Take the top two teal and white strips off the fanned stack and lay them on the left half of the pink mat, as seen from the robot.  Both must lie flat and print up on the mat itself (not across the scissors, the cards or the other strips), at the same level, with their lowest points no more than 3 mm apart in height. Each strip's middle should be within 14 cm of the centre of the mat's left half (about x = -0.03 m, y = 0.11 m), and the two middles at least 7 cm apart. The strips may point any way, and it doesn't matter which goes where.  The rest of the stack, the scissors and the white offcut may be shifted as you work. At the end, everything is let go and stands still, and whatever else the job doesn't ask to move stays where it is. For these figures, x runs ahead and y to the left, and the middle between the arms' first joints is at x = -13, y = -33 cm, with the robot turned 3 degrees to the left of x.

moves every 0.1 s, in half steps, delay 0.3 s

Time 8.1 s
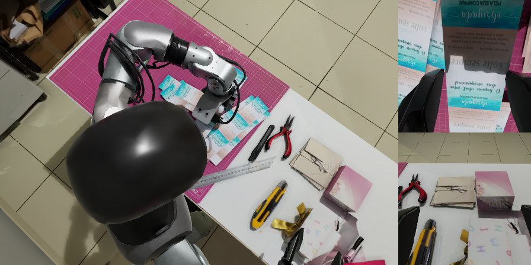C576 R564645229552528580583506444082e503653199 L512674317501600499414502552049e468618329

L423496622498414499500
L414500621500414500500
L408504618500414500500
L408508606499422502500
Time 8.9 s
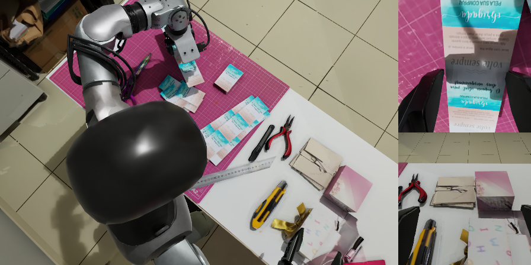C576 R564645229552528580583506444082e503653199 L485673358500600500410500457049e451613329

L460508529500476503500
L466512521500482503500
L468518518499484504500
L479528511499490504500
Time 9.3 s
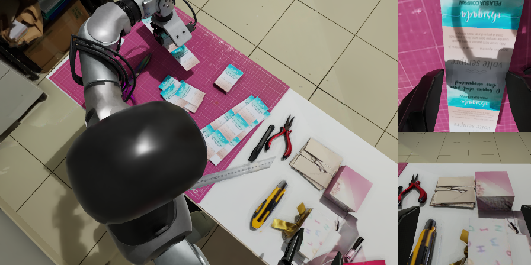C576 R564645229552528580583506444082e503653199 L477675367501600500423501436049e452615329

L481536508500492503500
L481538505
L484536505
L486530505
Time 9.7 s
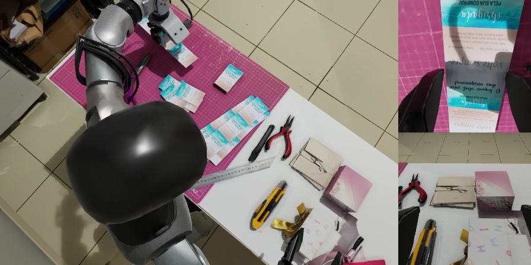C576 R564645229552528580583506444082e503653199 L475678369501600499428500431049e454618329

L486524505
L485516503
L485512503
L485506503
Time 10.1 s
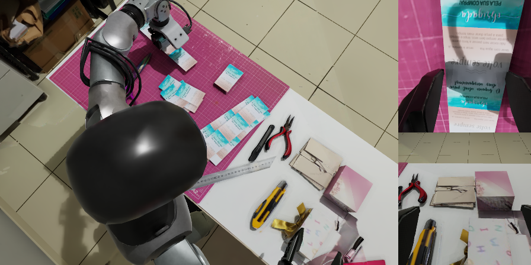C576 R564645229552528580583506444082e503653199 L474684369501600499429500430049e456622329

L485504503
L484504501
L484504501
L484504501499498504514
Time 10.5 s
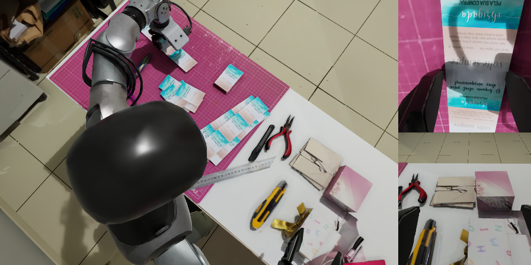C576 R564645229552528580583506444082e503653199 L474686369501600499429501430049e457623329

L489502501499498504510
L493500502500500503506
hold
hold
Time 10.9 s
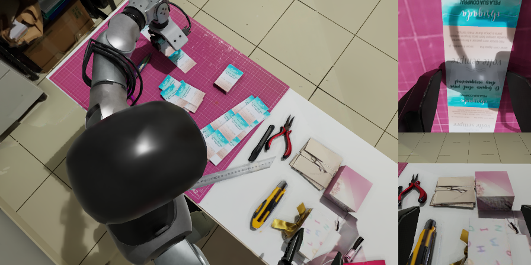C576 R564645229552528580583506444082e503653199 L473686369501600500429500429056e457623329

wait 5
L500492500
L500486500
L509472492500506500500
L519462482498512499500
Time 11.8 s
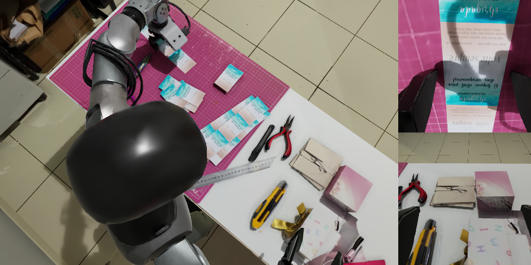C576 R564645229552528580583506444082e503653199 L473686370500600500429500430060e457623329

L543456460498528499500
L567460440497542500500
L587466418499560502500
L598472404499570502500
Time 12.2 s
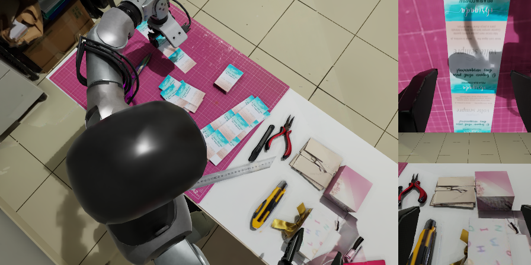C576 R564645229552528580583506444082e503653199 L474680369501600501426501433060e454618329

L599474392499576502500
L601476389500578500500
L599482382501580498500
L595484381501580498500
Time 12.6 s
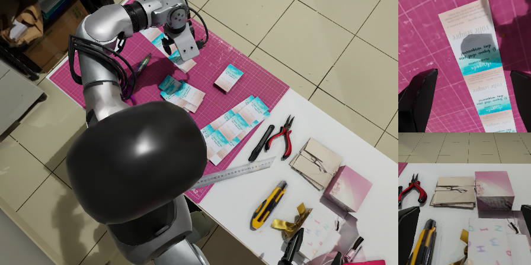C576 R564645229552528580583506444082e503653199 L488674355500600500408500462060e452613329

L588488376500580497500
L584490373500582497500e570528498
L575496371500582497500e576530493
L573498370499584494500
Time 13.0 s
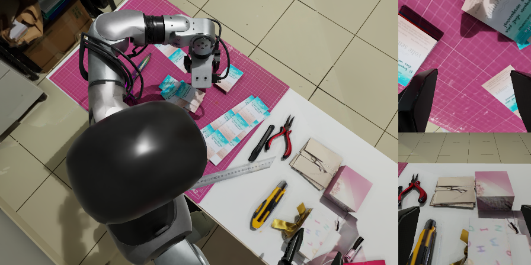C576 R564645229552528580583506444082e503653199 L504671335499600499400499508060e459614329

L562500381501576496500
L552504391501570496500
L535504423501550498500
L523502447500534497500e543488480
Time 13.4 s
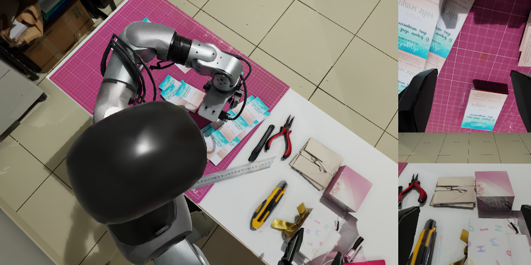C576 R564645229552528580583506444082e503653199 L517672312499600499416500554060e472618328

L514498475500516497500e522482492
L507498485498508499500
L503500487
L505494486
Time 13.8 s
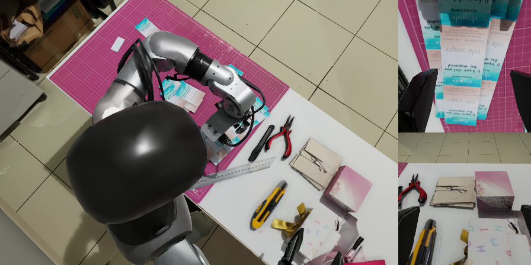C576 R564645229552528580583506444082e503653199 L522673300499600501435499576060e482620324

L507494488
L507492488
L507494491
L505494494
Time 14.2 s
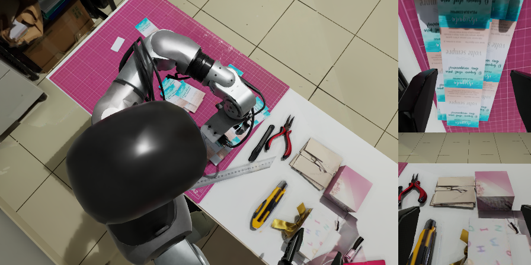C576 R564645229552528580583506444082e503653199 L522673300498600501436498577060e483619324

L504496495
hold
hold
hold
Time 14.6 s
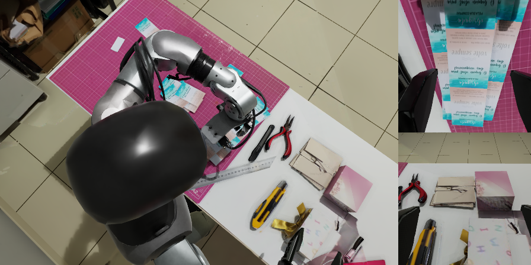C576 R564645229552528580583506444082e503653199 L522673298499600500437500578060e484618323

hold
L503512502502500501500
L508524506503500502500
L513546513508498506500
L512560517511498509500
L508546516509498505500
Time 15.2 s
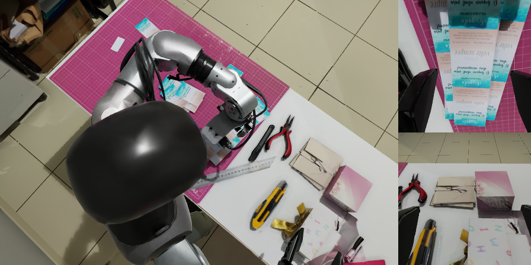C576 R564645229552528580583506444082e503653199 L523673298499600499437500578060e484619323

L502536517508498503500e512502491
L500534513e508500493
L497530510
L495522506
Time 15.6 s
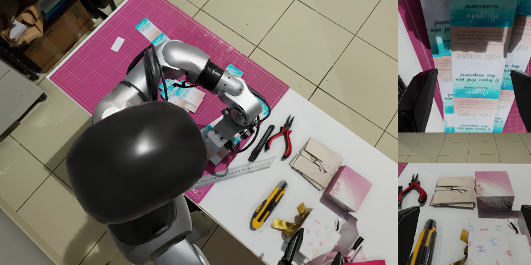C576 R564645229552528580583506444082e503653199 L526680299497600502437496577060e488622320

L494512505
L495508504
L495506504
L496506505
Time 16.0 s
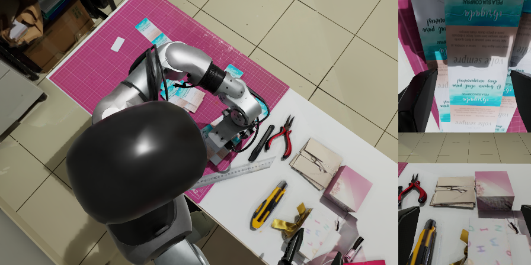C576 R564645229552528580583506444082e503653199 L526684299496600503436495577060e489622319

L496506505
L498504503
L497504500502500501484
L497502500502500501484
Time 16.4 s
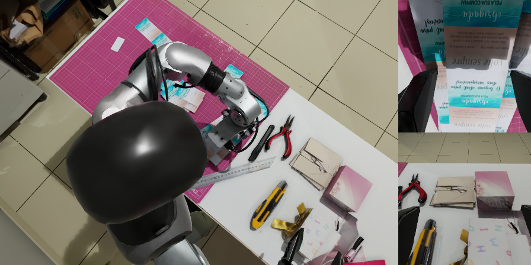C576 R564645229552528580583506444082e503653199 L526684300496600504436495577060e489622319

L499502502500500500490
L498502503502500501494
L498502503502500501494
L498502503502500501494
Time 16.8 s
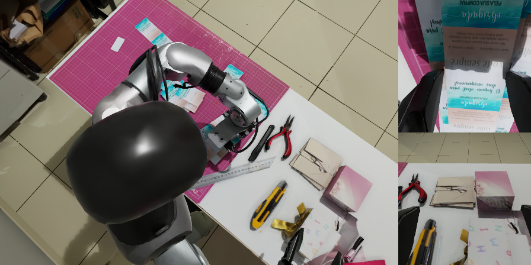C576 R564645229552528580583506444082e503653199 L526685299497600504437495577049e489622319

L499492502500500500504
L499484502
L499466502
L502448497
L506456492
L506474489
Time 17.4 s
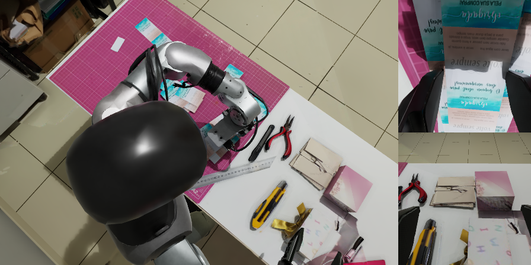C576 R564645229552528580583506444082e503653199 L525684301495600505436493577049e489622320

L506490489
L506490492
L508490493
L508490493
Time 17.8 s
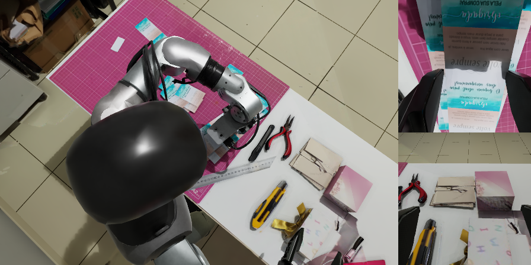C576 R564645229552528580583506444082e503653199 L525679301495600506437492577049e488619320

L506492495
L502496497
hold
hold
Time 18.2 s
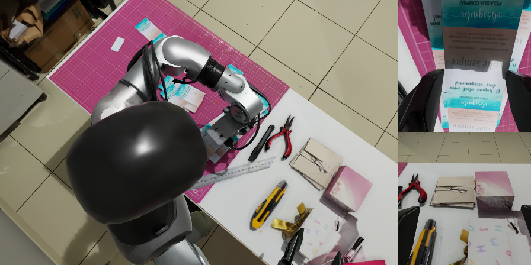C576 R564645229552528580583506444082e503653199 L525678300496600505436494577049e488619320

hold
hold
L494498508500492500500
L489498514500484500500
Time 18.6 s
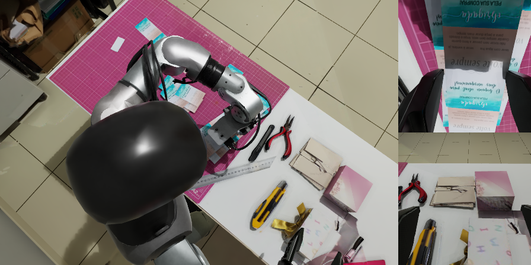C576 R564645229552528580583506444082e503653199 L525678300496600504437494577049e488619321

L474494530500462500500
L459494539499448502500
L443490554499428502500
L436490557497420500500
L431490560498414499500
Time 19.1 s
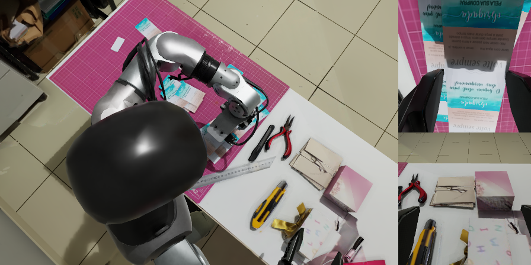C576 R564645229552528580583506444082e503653199 L523677304496600504426495567049e484618323

L430490557498414499500
L427492555500414497500
L423492554498414499500
L418496553498414499500
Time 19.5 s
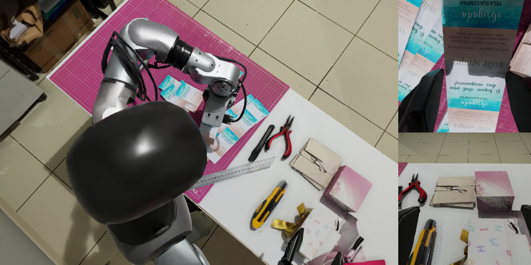C576 R564645229552528580583506444082e503653199 L511675316495600502403494524049e470616328

L418496553498414499500
L415498548500414500500
L413498547500414500500
L408502543500412500500
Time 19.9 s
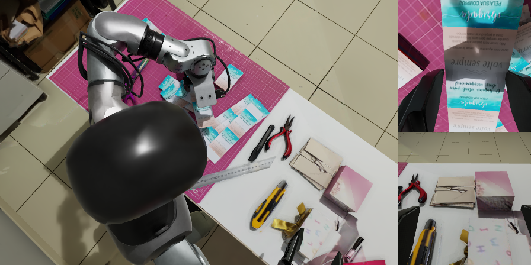C576 R564645229552528580583506444082e503653199 L498673327496600499404496471049e456612329

L407504542500412500500
L405506538500412500500
L403506536499412502500
L396510533498410503500
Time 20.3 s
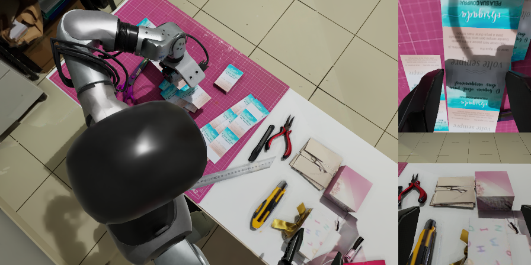C576 R564645229552528580583506444082e503653199 L482672336498600499432498427049e444607326

L393512531498410503500
L391512527499408504500
L390514524499408504500
L392514518498412506500
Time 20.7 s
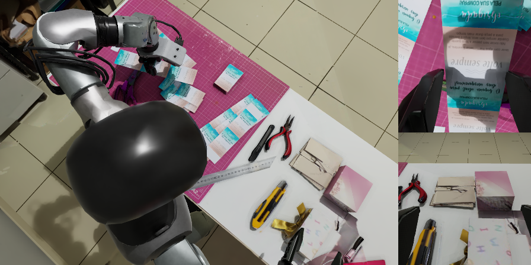C576 R564645229552528580583506444082e503653199 L465671343501600499484499401049e436602320

L398514514498418506500e496484489
L410512511498430506500e501486493
L429506513500442503500
L449502516506454499500
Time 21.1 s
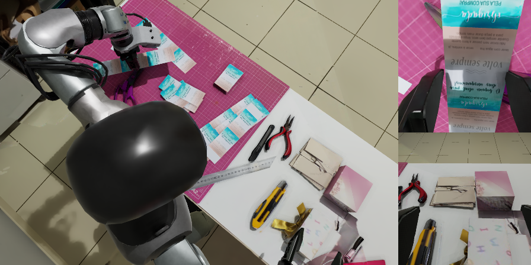C576 R564645229552528580583506444082e503653199 L451673346501600499529499404049e433600317

L439506506501458506500
L445512503501464506500
L449518504499470507500
L459528501499480507500
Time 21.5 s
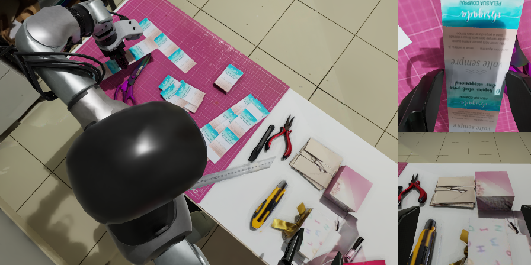C576 R564645229552528580583506444082e503653199 L442674348502600498558497418049e433599317

L464536500499486507500
L468538498499492507500
L471540498499494507500
L471532498499496507500
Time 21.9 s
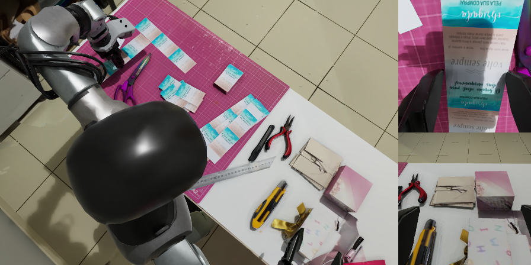C576 R564645229552528580583506444082e503653199 L438677349503600499569497428049e434600318

L471526498501496508500
L471516498501496508500
L472512496498498509500
L472508496498498509500
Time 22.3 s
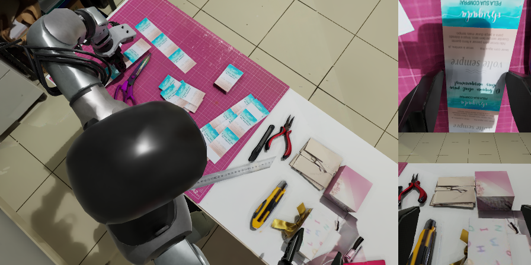C576 R564645229552528580583506444082e503653199 L438683349503600499570497429049e435603320

L472504496498498509500
L472502496500496510500
L472502496498496509500
L472502496498498509500
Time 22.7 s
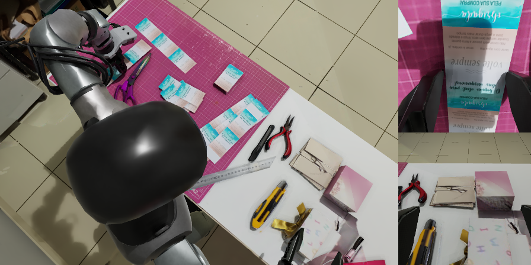C576 R564645229552528580583506444082e503653199 L438685349503600499570497429049e436604321

L477502497499498507500
L487500497
L493500499
L496500499
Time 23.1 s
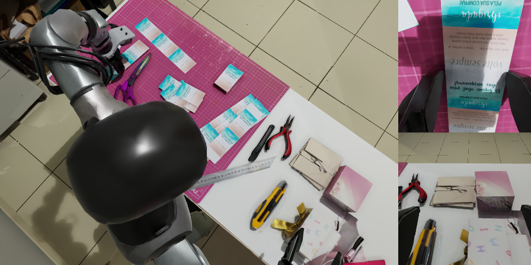C576 R564645229552528580583506444082e503653199 L435685349500600499571499430049e436604321

hold
hold
hold
hold
L500500500500500500514
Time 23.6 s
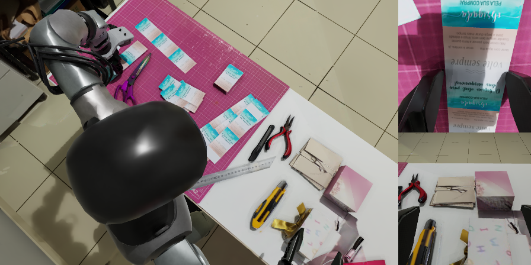C576 R564645229552528580583506444082e503653199 L434686348499600499571499430049e436604321

L500500500500500500510
L500500500500500500506
hold
hold
hold
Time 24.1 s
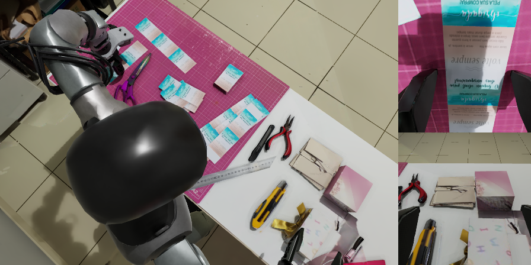C576 R564645229552528580583506444082e503653199 L434686348499600499571499430060e436604321

L500488500
L500476500
L503454500
L506442499
L507424501498502499515
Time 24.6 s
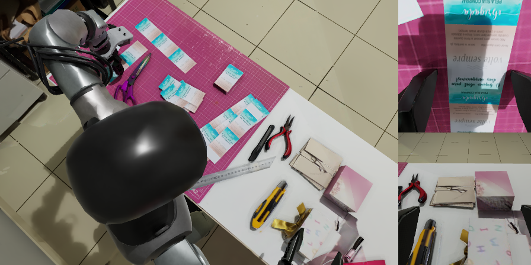C576 R564645229552528580583506444082e503653199 L434684348499600499571500430060e435603320

L507416501498502499515
L509424502498502499517
L509438502501502498509
L509466502501502498505
